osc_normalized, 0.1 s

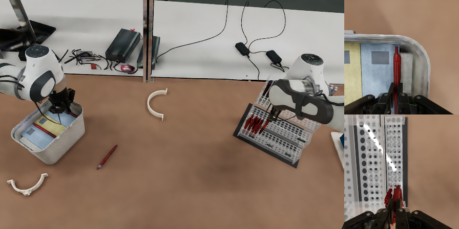R 603 -527 200, 0 -1 -100, -85 52 0, 9. L 664 339 134, 6 -3 -100, 85 -52 7, 9. Camera -10 -6 1097, 57 -9 -82, -3 -100 9

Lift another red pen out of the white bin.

[-0.004, 0.000, -0.023, 0.000, 0.000, 0.000, 1.00, 0.000, 0.000, 0.000, 0.000, 0.000, 0.000, 1.00]
